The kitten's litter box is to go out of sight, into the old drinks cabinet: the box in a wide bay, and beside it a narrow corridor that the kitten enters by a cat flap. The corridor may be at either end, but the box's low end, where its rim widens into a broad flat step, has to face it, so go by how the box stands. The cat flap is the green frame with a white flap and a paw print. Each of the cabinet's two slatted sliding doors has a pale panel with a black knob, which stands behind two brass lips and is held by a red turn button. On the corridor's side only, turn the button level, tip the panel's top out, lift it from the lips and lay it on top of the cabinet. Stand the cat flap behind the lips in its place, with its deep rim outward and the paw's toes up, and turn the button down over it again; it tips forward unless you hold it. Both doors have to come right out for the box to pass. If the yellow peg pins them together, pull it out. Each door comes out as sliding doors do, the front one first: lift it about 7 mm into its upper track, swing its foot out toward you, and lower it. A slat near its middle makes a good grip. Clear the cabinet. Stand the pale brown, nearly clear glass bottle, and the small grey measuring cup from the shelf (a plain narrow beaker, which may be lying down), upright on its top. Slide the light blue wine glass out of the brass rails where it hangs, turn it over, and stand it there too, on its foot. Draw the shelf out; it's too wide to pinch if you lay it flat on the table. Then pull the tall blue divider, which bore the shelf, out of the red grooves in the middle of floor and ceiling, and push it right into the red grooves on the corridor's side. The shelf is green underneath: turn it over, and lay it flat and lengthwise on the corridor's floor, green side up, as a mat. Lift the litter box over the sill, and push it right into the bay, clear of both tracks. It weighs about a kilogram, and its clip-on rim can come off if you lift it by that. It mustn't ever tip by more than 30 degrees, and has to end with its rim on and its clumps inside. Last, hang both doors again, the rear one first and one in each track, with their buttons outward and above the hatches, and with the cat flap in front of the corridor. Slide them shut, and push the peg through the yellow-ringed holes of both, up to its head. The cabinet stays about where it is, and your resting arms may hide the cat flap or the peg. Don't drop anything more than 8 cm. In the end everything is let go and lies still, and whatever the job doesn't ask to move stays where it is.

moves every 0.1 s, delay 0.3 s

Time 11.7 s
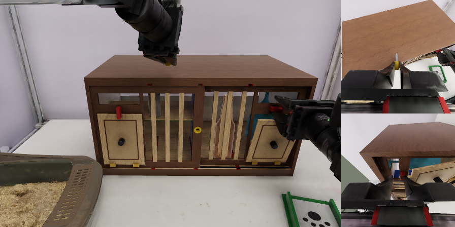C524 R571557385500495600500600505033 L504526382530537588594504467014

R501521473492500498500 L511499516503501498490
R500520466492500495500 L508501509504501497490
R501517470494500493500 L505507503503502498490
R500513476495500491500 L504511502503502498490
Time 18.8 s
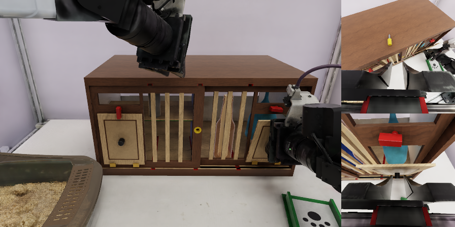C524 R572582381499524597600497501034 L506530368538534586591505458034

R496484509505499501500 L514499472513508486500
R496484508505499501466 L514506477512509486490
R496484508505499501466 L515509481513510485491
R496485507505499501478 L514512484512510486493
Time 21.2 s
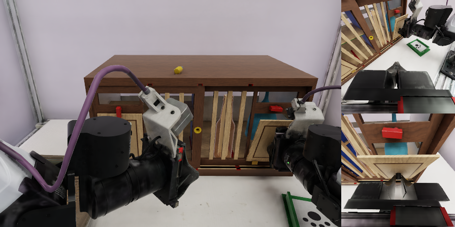C524 R572582382498504600600498502014 L515569336575509566566503425000

R504501472487501495490
R503496467484501496490 L499502502
R503503463478501495490 L499503502
R504515463472502494490 L499503501
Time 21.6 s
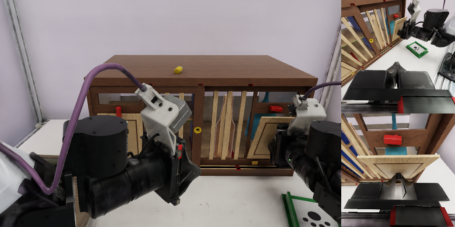C524 R572577381499501600600498501014 L516567336575505566566502425000

R505535470470502493490 L499502501
R504541478467502493490
R503543485465502493490
R501527487467502494490
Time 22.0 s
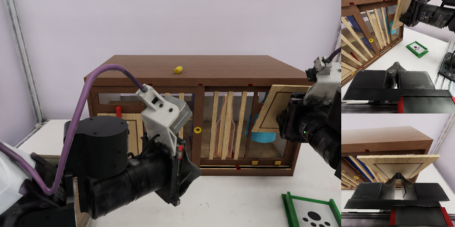C524 R571555375497493600600500503014 L516567336575506566566502425000

R502524486472502495490
R502517484473502496490
R503519484471502496490
R502513485470502496490
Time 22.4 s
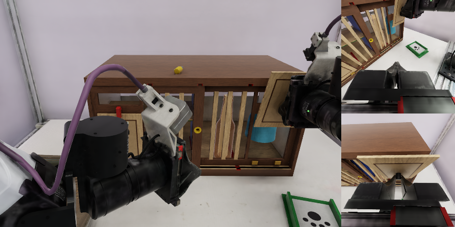C524 R570550375497506600600498503014 L516567336575506566566502425000

R502522485473502496490
R502526485472501495490
R502528484470501495490
R501517486470501495490
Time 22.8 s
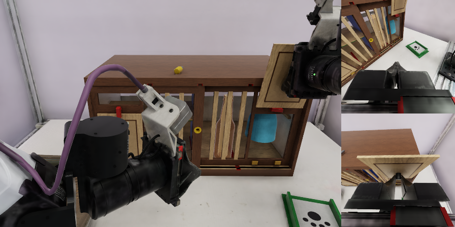C524 R570536376497513599600499503014 L516568336575506566566503425000

R501518486474501496490
R501517484474501496490
R501520483472501496490
R500512485470500496490
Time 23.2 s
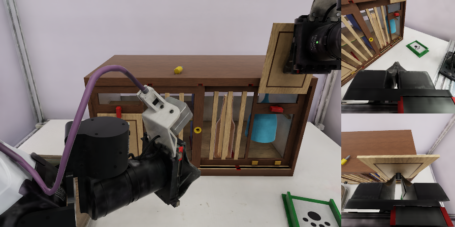C524 R569527377498522597600498503014 L516568336575507566566503425000

R500519484474500496490
R501521489473500496490
R501524494471501496490
R500515503470501496490
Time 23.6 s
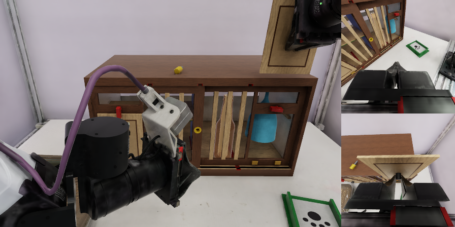C524 R568515378497529596600499503014 L516568336575507566566503425000

R501522499473501497490
R504534503474501497490
R505544506475501497490
R505541514478502497490
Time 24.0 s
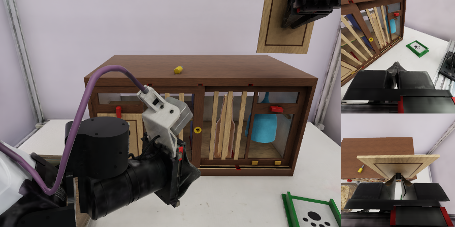C524 R566505383496536593600499505014 L516568336575507566566503425000

R503541516479501498490
R502541504480501498490
R503539499481501498490
R504538495482501498490
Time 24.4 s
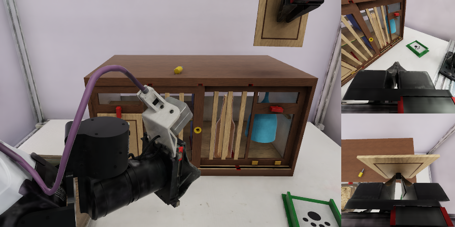C524 R566505391496543590600500504014 L516568336575507566566503425000

R505537497483502498490
R505539498483502498490
R505541494482502497490
R504542490482502497490
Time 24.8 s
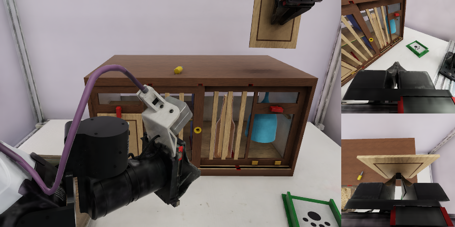C524 R565506396495545589600500505014 L516568336575506566566503425000

R505542487483502497490
R505543487483502498490
R505545487483502498490
R505544487483502498490
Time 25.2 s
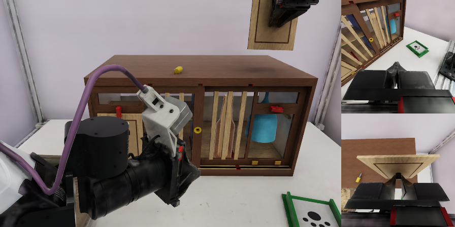C524 R565508399496547588600500505014 L516568336575506566566503425000

R505540487484502498490
R505534487486502498490
R505534487486502498490
R506534486486502498490
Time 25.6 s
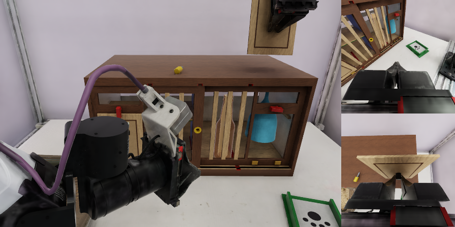C524 R565511399496550587600500505014 L516568336575506566566503425000

R505534487486502498490
R505531487487502498490
R504522487489502499490
R504514489492501499490
R503509491495501499490
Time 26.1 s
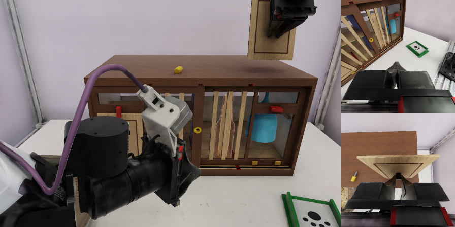C524 R566515399497554584600499504014 L516568336575506566566503425000

R502505495497501499490
R501502497
R501498499
R500497500
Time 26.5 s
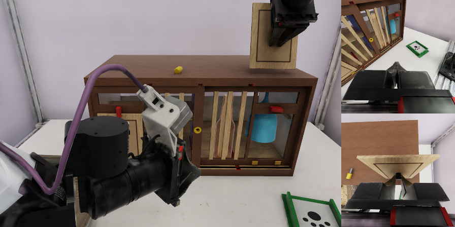C524 R566519396498560580600499503014 L516568336575506566566503425000

R500496501
R500496501
R501496501
R501496501
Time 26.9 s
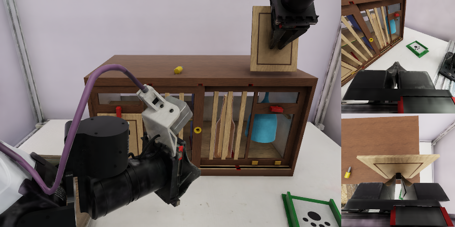C524 R567520395498561579600499503014 L516568336575506566566503425000

R500496501
R500496501
R500496501
R500500501500499500505
R499505501498499500500
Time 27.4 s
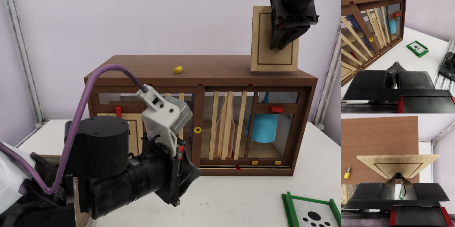C524 R567520395499561579600499502014 L516568336575506566566503425000

R499507506496499500500
R498509511495499500500
R498512517494499500500
R499521519491499500500
R499527517490499499500
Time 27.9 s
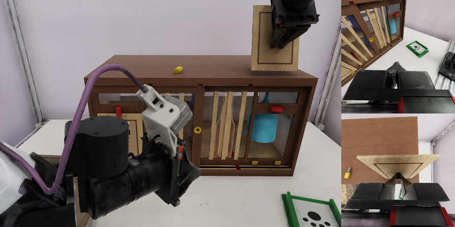C524 R567519396499561580600499502014 L516568336575506566566503425000

R498528515490498500500
R497528511489497500500
R497526511490497500500
R498527511490498500500
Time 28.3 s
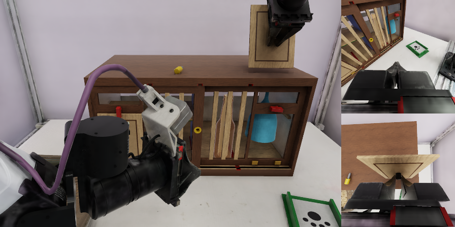C524 R567520402500562578600498501014 L516568336575506566566503425000

R497530510490498500500
R497529506490498500500
R498532507489497500500
R498535507489497500500
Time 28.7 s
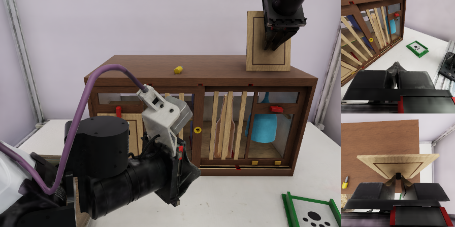C524 R567523406500564577600498501015 L516568336575506566566503425000

R498537508488497500500
R497537506488498500500
R497540507488498500500
R498542506487498500500
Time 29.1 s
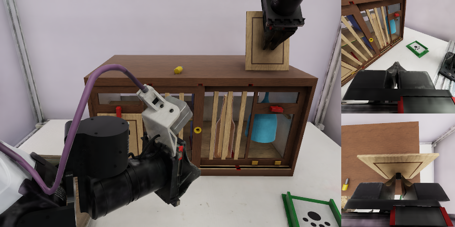C524 R567523408500564577600499501015 L516568336575506566566503425000

R498545506486497500500
R498547507485497500500
R498547506486498499500
R498547506486498499500
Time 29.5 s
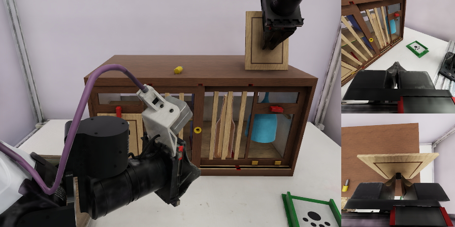C524 R567523409500564577600499501015 L516568336575506566566503425000

R498547504485498499526
R497547503485497499526
R497545502485497499521
R497534499488497500500
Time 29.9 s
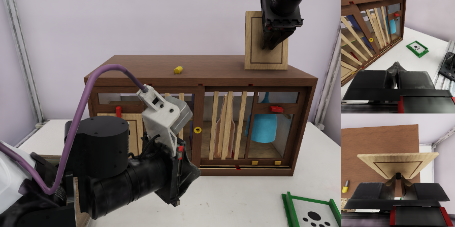C524 R567523410500563578600499501017 L516568336575506566566503425000

R498519498493498501500
R499509498496499501500
R500502498
R500502499
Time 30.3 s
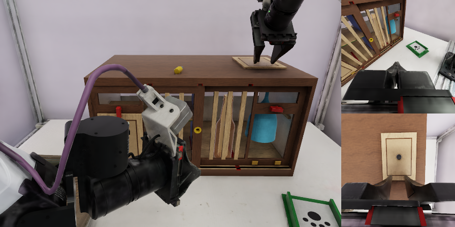C524 R567533411500571570600499502040 L516568336575506566566503425000

R500502498
R500502499
R500502499
R500502499
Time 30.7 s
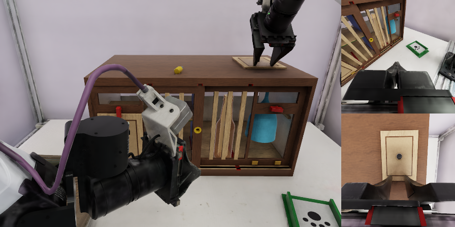C524 R567534411499572569600500502040 L516568336575506566566503425000

R500502499
R500502499
R500502499
R500502499
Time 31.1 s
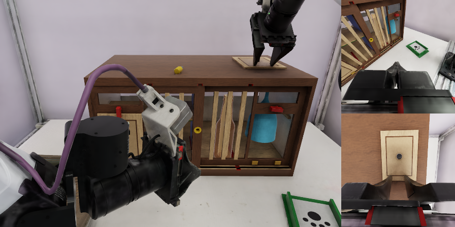C524 R567534411499572569600500503040 L516568336575506566566503425000

R500502499
R500502499
R500502499
R500502499
R502493496507500500500
R504483493515500500500
R506481480516500500500
R507481468513500500500
R507481466512501499500
R505474480514501500500
